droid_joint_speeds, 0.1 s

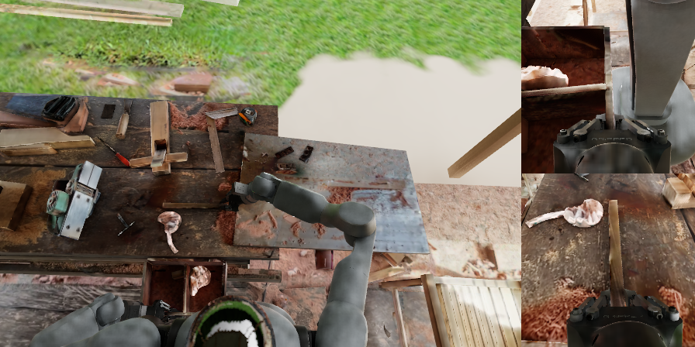R joints 6 74 -75 71 49 -20 -32, 497 133 26, 2 62 -79, 100 3 5, 22. L joints -31 23 132 -114 0 -14 32, 77 255 -44, 3 -62 -78, -100 -2 -2, 12. Camera 36 -33 1321, 43 0 -90, 5 -100 2

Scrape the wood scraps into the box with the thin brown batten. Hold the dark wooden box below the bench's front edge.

[-0.07, -0.22, 0.00, 0.58, 0.02, -0.23, 0.37, 1.00, 0.01, -0.06, 0.01, -0.03, 0.00, 0.02, -0.05, 1.00]
